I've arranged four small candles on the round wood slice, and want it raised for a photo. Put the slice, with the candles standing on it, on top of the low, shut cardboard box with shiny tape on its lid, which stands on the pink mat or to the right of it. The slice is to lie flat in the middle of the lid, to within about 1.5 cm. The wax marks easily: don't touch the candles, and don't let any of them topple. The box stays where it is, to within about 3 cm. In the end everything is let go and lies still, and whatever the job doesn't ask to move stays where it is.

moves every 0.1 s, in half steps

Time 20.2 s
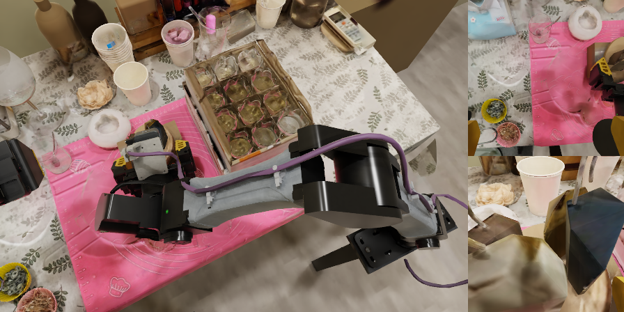C568 R456657317474540588596499529090 L420603282482590539591500542093

hold
hold
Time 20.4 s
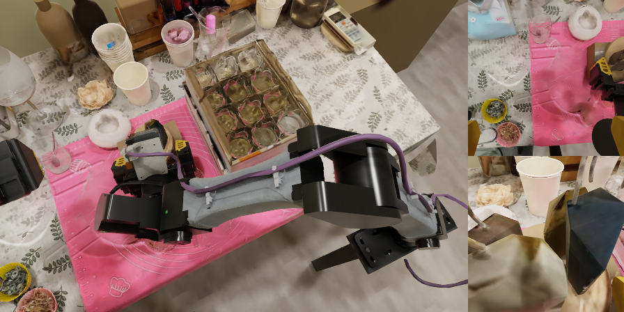C568 R456657317474539588596499529090 L420603282482590539591500542093

hold
hold
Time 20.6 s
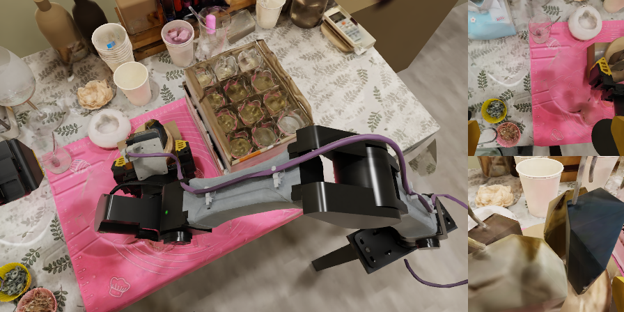C568 R456657317474539589596499528090 L420603282482590539591500542093

hold
hold
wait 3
